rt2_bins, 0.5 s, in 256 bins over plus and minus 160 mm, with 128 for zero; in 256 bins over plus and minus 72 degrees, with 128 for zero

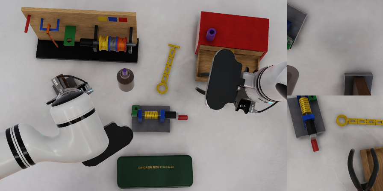R 406 -158 75, 20 6 -98, 96 -19 19, 14. L 382 201 63, 37 24 -90, -54 84 0, 5. Camera 157 26 916, 26 2 -96, 7 -100 0

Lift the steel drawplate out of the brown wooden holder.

0 171 122 128 128 124 142 255 128 128 128 128 128 128 255
